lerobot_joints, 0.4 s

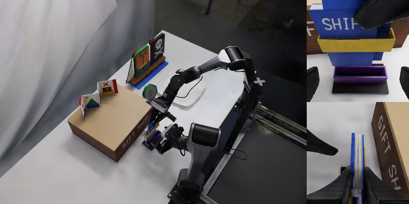R joints 47 118 -87 51 34 -76, 281 162 147, 7 72 -69, 100 -7 2, 13. L joints -68 92 -10 -73 -56 14, 232 173 93, 87 -6 -49, -7 -100 0, 99. Camera -109 693 1158, 36 -49 -79, -81 -59 0
{"right_j1.pos": 47.4, "right_j2.pos": 117.7, "right_j3.pos": -86.6, "right_j4.pos": 51.4, "right_j5.pos": 34.3, "right_j6.pos": -75.8, "right_grip.pos": 13, "left_j1.pos": -68.5, "left_j2.pos": 91.6, "left_j3.pos": -9.9, "left_j4.pos": -72.8, "left_j5.pos": -55.6, "left_j6.pos": 14.4, "left_grip.pos": 99}

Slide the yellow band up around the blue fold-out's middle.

{"right_j1.pos": 50.2, "right_j2.pos": 121.3, "right_j3.pos": -97.6, "right_j4.pos": 31.8, "right_j5.pos": 42.6, "right_j6.pos": -55.0, "right_grip.pos": 0, "left_j1.pos": -68.5, "left_j2.pos": 91.5, "left_j3.pos": -9.9, "left_j4.pos": -72.8, "left_j5.pos": -54.8, "left_j6.pos": 14.4, "left_grip.pos": 100}
